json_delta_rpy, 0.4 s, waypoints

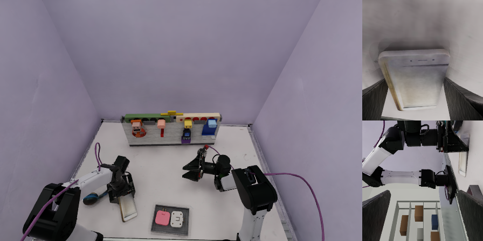R 304 -60 151, 14 99 0, 0 0 -100, 86. L 216 245 13, 3 -1 -100, 44 -90 2, 72. Camera -46 -24 880, 69 -1 -72, 1 -100 3

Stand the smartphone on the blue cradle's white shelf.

{"right": {"position": {"x": 0.0, "y": 0.0, "z": 0.1}, "rotation": {"roll": 0.0, "pitch": 0.1, "yaw": 0.0}, "grip": 1.00}, "left": {"position": {"x": 2.2, "y": -2.5, "z": 28.5}, "rotation": {"roll": -1.7, "pitch": -5.1, "yaw": -0.1}, "grip": 0.35}}
